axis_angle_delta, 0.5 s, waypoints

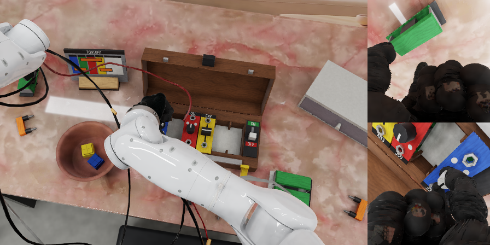R 436 99 75, -6 1 -100, -100 2 6, 14, tips 18 -131 195, 11 -160 194, 8 -122 129, 21 -120 123, 31 -118 111. L 529 504 99, 37 -14 -92, -14 97 -20, 46, tips -16 114 191, -14 175 195, -1 122 126, 9 123 120, 18 125 101. Camera 85 -24 957, 38 6 -93, 15 -99 0

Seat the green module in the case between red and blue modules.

right position: -0.1 0.0 -1.3; rotation: -0.33 0.94 0.06 0.2; gripper: 0.5; thumb: 0.1 0.1 0.0; index: 0.0 0.1 0.0; ring: 0.0 0.0 0.0
left position: 0.0 0.0 0.0; rotation: -0.90 0.31 0.31 0.1; gripper: 4.8; thumb: 0.0 0.0 0.0; index: 0.0 0.0 0.0; little: 0.0 0.0 0.0
